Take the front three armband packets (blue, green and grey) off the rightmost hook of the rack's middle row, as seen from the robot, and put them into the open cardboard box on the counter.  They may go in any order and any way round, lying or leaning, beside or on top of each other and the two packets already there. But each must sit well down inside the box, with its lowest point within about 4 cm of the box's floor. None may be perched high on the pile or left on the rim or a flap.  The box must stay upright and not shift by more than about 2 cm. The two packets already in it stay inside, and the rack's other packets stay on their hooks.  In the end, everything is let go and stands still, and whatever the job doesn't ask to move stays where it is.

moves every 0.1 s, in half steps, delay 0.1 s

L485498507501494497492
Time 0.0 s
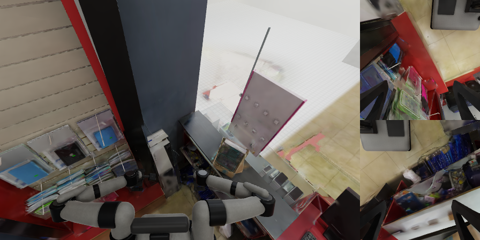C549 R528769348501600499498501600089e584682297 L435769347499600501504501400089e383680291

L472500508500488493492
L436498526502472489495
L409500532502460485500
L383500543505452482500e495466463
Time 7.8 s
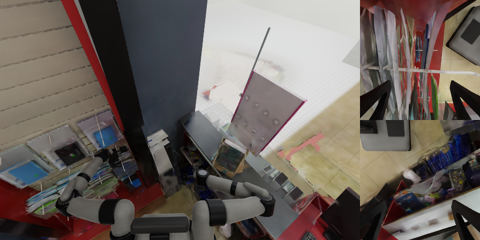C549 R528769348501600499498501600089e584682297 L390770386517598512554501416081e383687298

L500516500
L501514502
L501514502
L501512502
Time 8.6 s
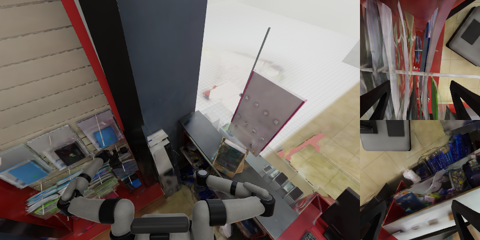C549 R528769348501600499498501600089e584682297 L390774386518598511555500416081e384689299

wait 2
L501504502
L500508500
L500510500
L501510502
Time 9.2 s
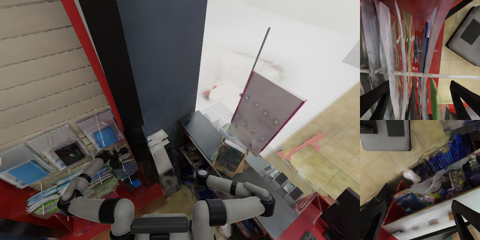C549 R528769348501600499498501600089e584682297 L390774386518598512554500416081e384689299

L502512499
L500514500
L500510500
L500512500
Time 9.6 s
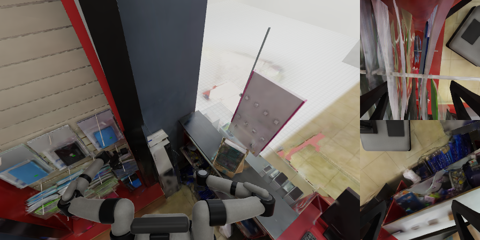C549 R528769348501600499498501600089e584682297 L390775385518598512554500416081e384690299

L500512500
L502514499
L503512501
L503512501
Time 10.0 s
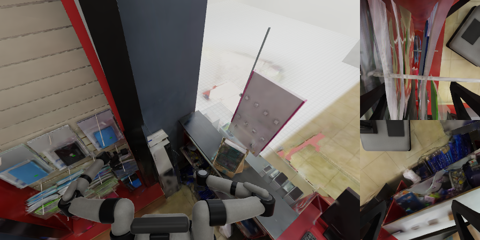C549 R528769348501600499498501600089e584682297 L390777385517598512554501416081e384690299

L502514499
L500514500
L500510500
L500506500
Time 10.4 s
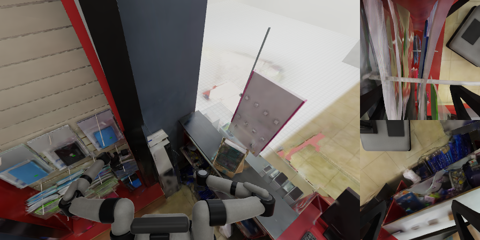C549 R528769348501600499498501600089e584682297 L390778385518598512555500416081e384691299

L501504502
L501504502
L501504502
L501504502
L501504502
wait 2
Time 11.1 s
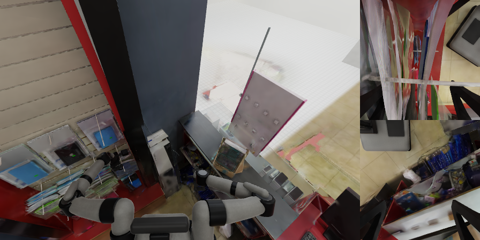C549 R528769348501600499498501600089e584682297 L390779385517598512554501416081e384691299

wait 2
L502502499500502500460
L502502499500502500460
L500500500500500500460
L499498498498500501460
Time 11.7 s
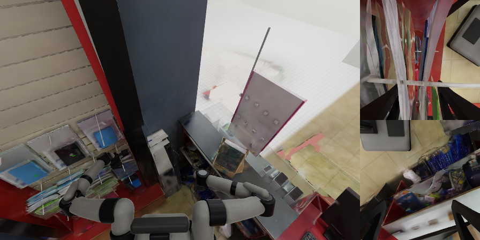C549 R528769348501600499498501600089e584682297 L390779385517598512553501415031e384692299

L499498498498500501469
L499500498499498498486
L499500498499498498494
L497498499500498500495
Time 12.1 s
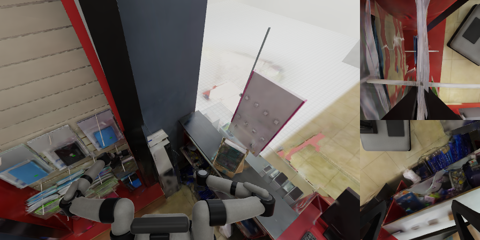C549 R528769348501600499498501600089e584682297 L390779385517598512553501415006e384692299

L497498499500500500495
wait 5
R500500500500500500460 L505492492
R500500500500500500460 L509488485
R500500500500500500471 L516488469
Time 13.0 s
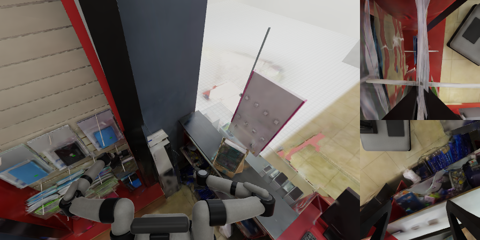C549 R528769348501600499498501600054e584681297 L391779384518598512552501415006e383690298

R500500500500500500492 L519490459
Re492480505 L524492452
Re489476505 L523490450
R500496507 L522488456
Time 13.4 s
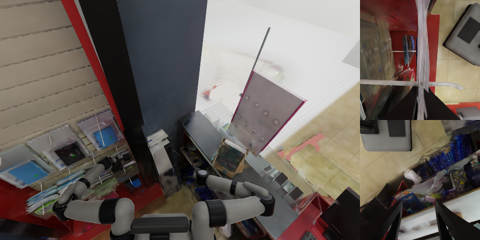C549 R529770347501600498498502600045e583680297 L396779375518598511552500415005e382687294

R498494511 L516486462
L514482465
L514480463
Re493484504 L519484455
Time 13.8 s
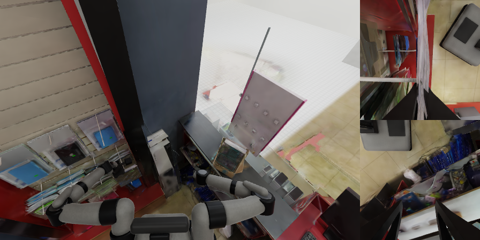C549 R529769347501600499498501600045e582678297 L401777366518598511552500415005e381681288

Re490482504 L519480452
R499496503 L535470435500498500495
R497496507 L551464420502498499496
R489490512500496507500 L582450446509502485496
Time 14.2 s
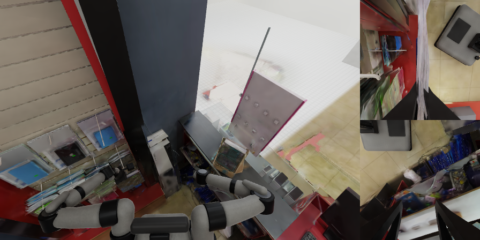C549 R528769347501600499498501600045e582676298 L411773353520597511552499414005e381675281

R480482520499494513500 L603438480514504474496
R465464539496488524500 L617432516521508466496
R452456544491484531500e494484506 L623432533523510462496
R447448555494482535500e492490514 L621436537521510463496
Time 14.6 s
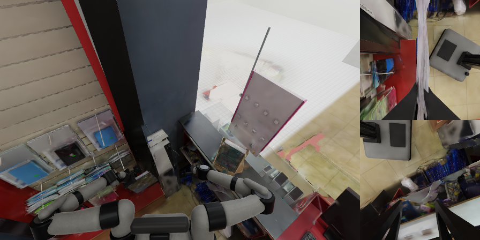C549 R521763355484599496489502599045e581676299 L433762352542588520548497412005e381670277

R444444554492480536500 L626436539520512461496
R435442555493478538500 L626434539522514460496
R440452547490480537500 L615440536520512464496
R433458544489480538500 L595452527515508472496e508516535
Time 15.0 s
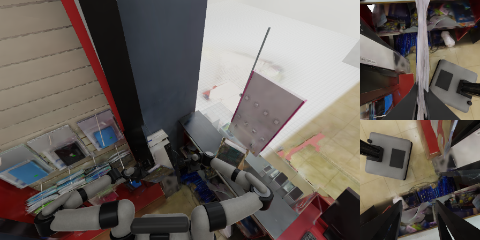C549 R509751367460591488474501597045e579677304 L456751359565571527540499408005e381673282

R429460545490480537500 L581460520513506475496e509512532
R428494522493484526500 L552466519511504484496
R431526496494490516500 L534470521510504489496
R450536484494494506500 L518484510504502495496
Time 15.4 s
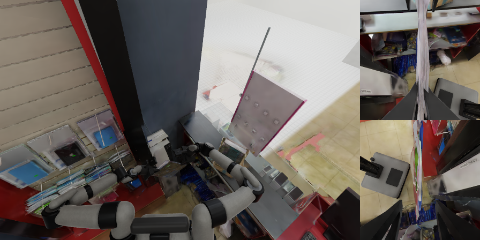C549 R495747373446581480464499593045e576684311 L468746361575560528536499407005e382676286

R469528489 L509490506
R489514498 L503492505
R499506503 L503492505
R502502503 L503492505
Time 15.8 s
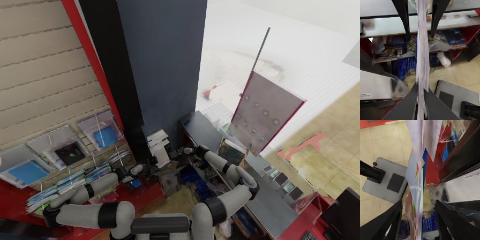C549 R491750371445580478463500593045e575687314 L469746362575560528536499407005e382677287

R504502502 L503492505
R504504502 L503492505
R504504502 L503492505
R504502502 L502496503
R504502502
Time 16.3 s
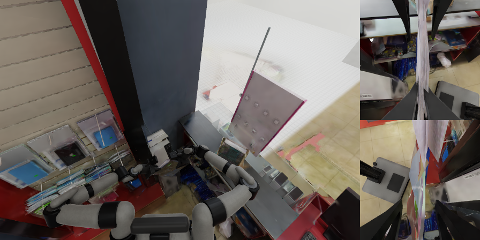C549 R491750371445580478463500593045e575687314 L469745362575559528536499407005e382677287

hold
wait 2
R501502502502502499460
R501502502500502500460
R500502500500500500471
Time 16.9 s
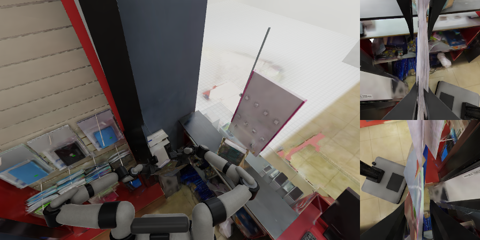C549 R491750371445581479464500593009e575687314 L469745362575559529536499407005e382677287

R499500498500500500492
hold
hold
hold
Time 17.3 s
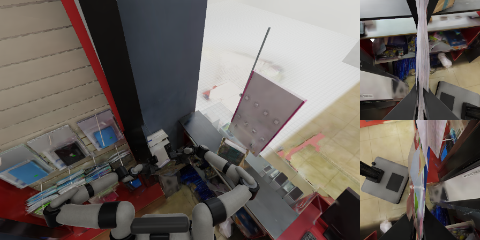C549 R491750372445581479464499593003e575687314 L469745362575559529536499407004e382677287

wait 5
L500500500500500500537
L500500500500500500537
L499500498500500500528
L499502498500500500508
hold
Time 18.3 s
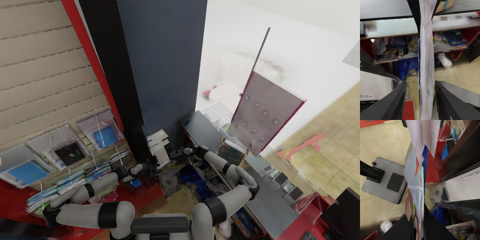C549 R491751371445581478464500593003e575687314 L469745363575559529536500407039e382676287

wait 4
R513498506 L487492494
R525496510 L475482490
R555490520502498499497 L454468484
R578484526502498496497 L444458479
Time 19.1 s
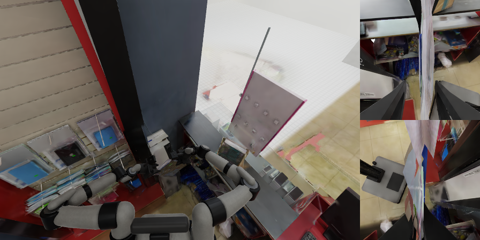C549 R494750372445580478463500593004e576686312 L466742361575559529536500407039e382674284

R605474521514490484497 L452464483
R620464510523480476497 L465476489
R624448502531474471497 L487488491
R622442498534472467497 L500494496
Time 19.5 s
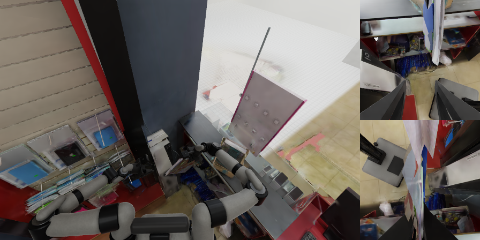C549 R515746374457588482453495588004e580680306 L458736359575559530536501407039e383667275

R621444492532470465497
R622446494534470467497
R622446494534472467497
R622446494534472467497 Le509490499
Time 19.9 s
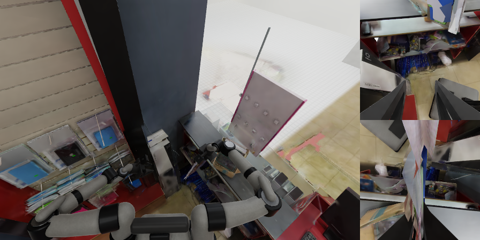C549 R542735373484599499431489571004e583669292 L458736359575559530536500407039e383666275

R609448497533474470497 Le509490499
R599452496530478472497 L500494507
R578460496522482479497 L503490508
R564466497518484484497
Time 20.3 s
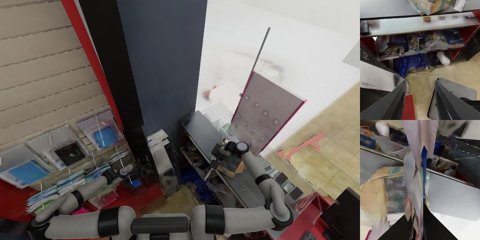C549 R562727371502598517418492556004e584662281 L458736358575559529536499407039e384665274

R543474501514490489497
R529482501511494491497
R514488500507496496497
R503490501
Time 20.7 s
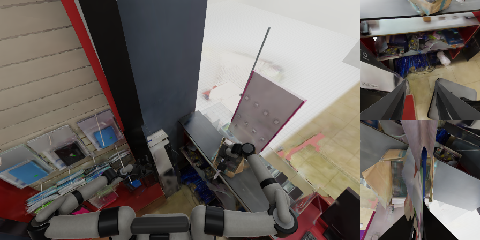C549 R569724371507597524414493551004e584660277 L458736358575559529536499407039e384665274

R499492503
R499492503
R499492503
R498494504
R499494503
R499494503
R498492504
R499492503
R499494503
R499494503
R499494503
R499494503
R499494503
R499494503
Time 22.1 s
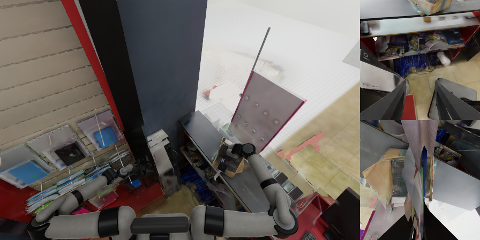C549 R569724371506597525414493551004e584660277 L458736358575559529536500407039e384665274

R499496503
hold
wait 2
R507502512504498502497
R518504524510496505497
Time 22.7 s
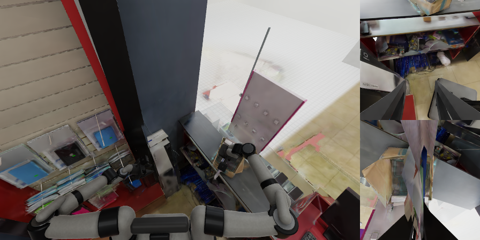C549 R569723372506596526413492549004e584660277 L458736358575559529536500407039e384665274

R543514546523496509497
R559524560530494514497
R571534571532494517497
R574538579536492520497
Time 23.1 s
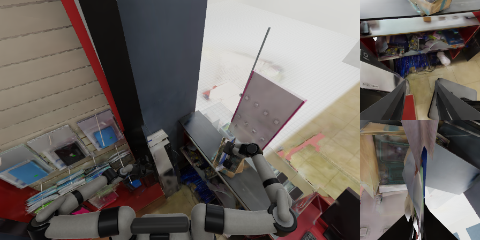C549 R580725384496588547413474541004e585663280 L458736358575559529536500407039e384665274

R556550566530492517497
R539562551519496512497
R521570534509498506497
R509574525
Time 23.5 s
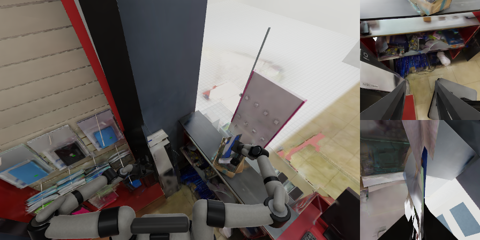C549 R588734394487580559414461533004e587670286 L458736358575559529536500407039e384665274

R502560515
R502546511
R503532508
R506530506
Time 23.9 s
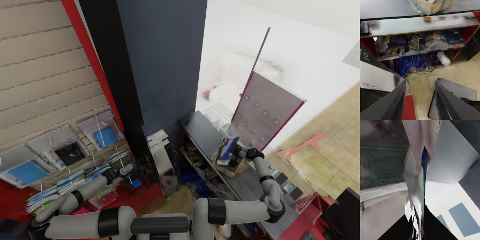C549 R588745397485579559414460532004e587676291 L458736358575559529536500407039e384665274

R505528504
R502528503
R501520502
R503510501
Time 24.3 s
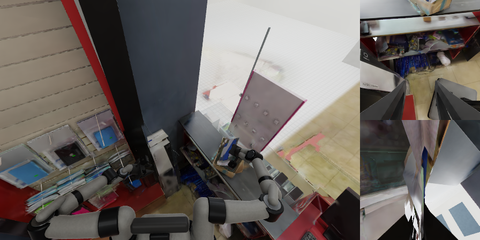C549 R588749398485579560414460532004e587678292 L458736358575559529536500407039e384665274

R506506501
R506504501
R506504501
R504504500
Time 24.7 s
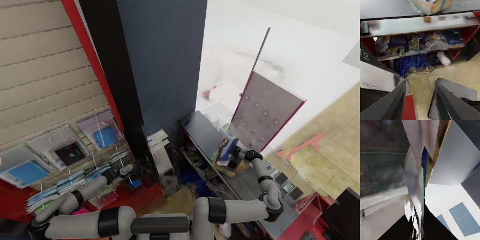C549 R589749398486579560414460532004e587678292 L458736358575559529536500407039e384665274

R504504500
R504504500
R503504501
R503504501
R504504500
R504504500
R504504500
R503504501
R502504499
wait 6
R502506499498502497540
R504510500494502494540
